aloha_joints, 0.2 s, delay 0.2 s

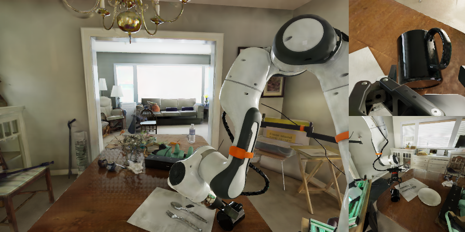R joints -15 21 25 -141 -57 117 -15, 357 -71 101, -22 -70 -68, -95 30 0, 88. Camera 159 543 592, 60 -78 -18, -79 -61 1
[-0.263, 0.373, 0.440, -2.470, -1.002, 2.034, -0.255, 1.00]

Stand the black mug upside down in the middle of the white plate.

[-0.244, 0.424, 0.437, -2.423, -1.009, 1.949, -0.230, 1.00]
